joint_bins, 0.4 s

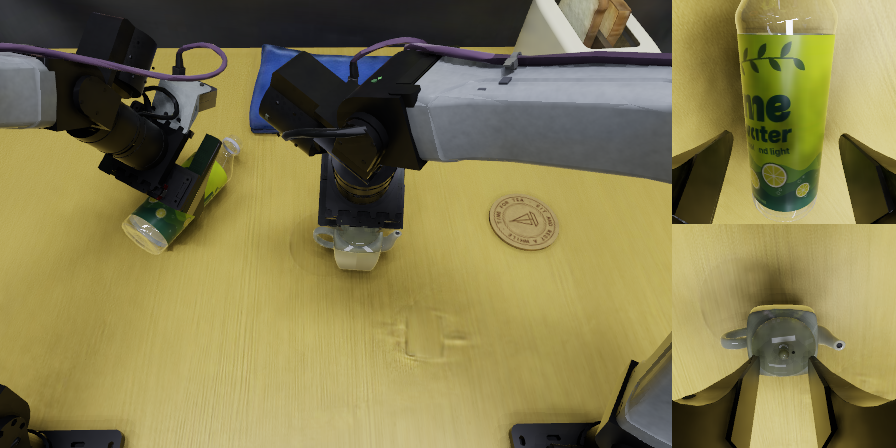R joints 52 101 75 -48 25 53, 257 -51 96, 49 -5 -87, -8 -100 1, 40. L joints -16 95 59 -28 6 13, 334 203 54, 38 -22 -90, -51 -86 0, 87. Camera -77 -10 569, 57 -2 -82, -2 -100 1

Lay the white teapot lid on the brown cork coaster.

128 128 128 128 128 128 115 128 133 124 137 128 128 255
